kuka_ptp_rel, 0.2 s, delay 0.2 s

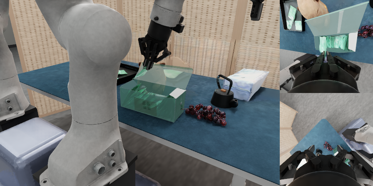R joints -23 -23 -19 -130 -8 107 50, 305 -560 364, -1 1 -100, -73 69 1, 85. L joints -35 21 -29 -105 20 105 -116, 300 -216 197, 1 34 -94, -2 -94 -34, 7. Camera -301 -589 392, 76 52 -40, 56 -83 0

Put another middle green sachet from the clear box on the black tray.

R: GRIP(85.0)
L: PTP_REL {A1 1.56, A2 -3.15, A3 0.51, A4 -4.41, A5 -0.67, A6 1.41, A7 2.21}
L: GRIP(0.2)
